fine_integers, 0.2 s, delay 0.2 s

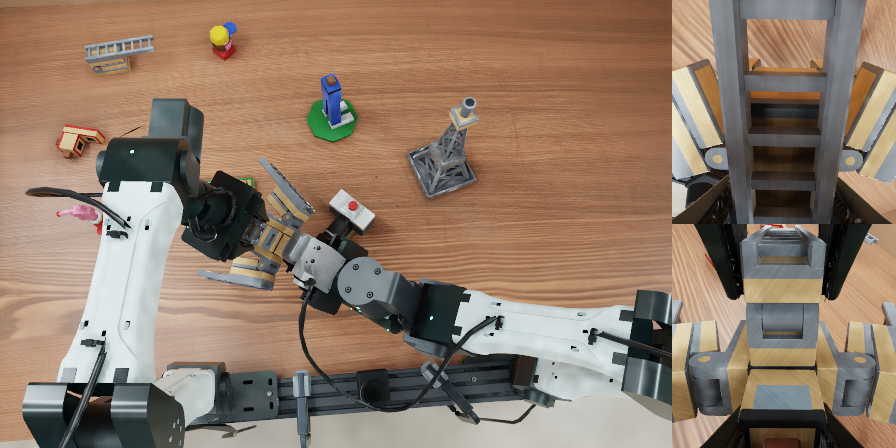R 193 101 145, 57 71 -41, 82 -53 21, 31. L 219 157 182, -1 -40 -91, 82 -53 22, 31. Camera -4 50 883, 31 -1 -95, -7 -100 -1
19310,10122,14545,-20144,-12717,-14485,3085,21931,15675,18168,24545,12720,-2865,3095

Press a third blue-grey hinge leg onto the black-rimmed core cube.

19295,10082,14552,-20138,-12718,-14492,1532,21800,15643,18164,25411,13533,-607,1582
